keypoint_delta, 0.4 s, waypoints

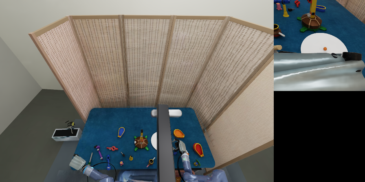R 350 1182 425, -80 49 33, 28 -18 94, 36, tips -34 80 132, -32 138 133, -28 83 92, -42 84 79, -72 97 93. L -484 1118 284, -26 82 51, -77 -49 40, 40, tips 18 78 125, 15 139 128, 15 85 84, 29 85 71, 58 99 87. Camera 1302, 0 72 70, 100 0 0

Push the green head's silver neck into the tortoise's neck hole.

R500500500502499504499501496t500499500i500500500 L494574476518527480554495508t500501500i500500500
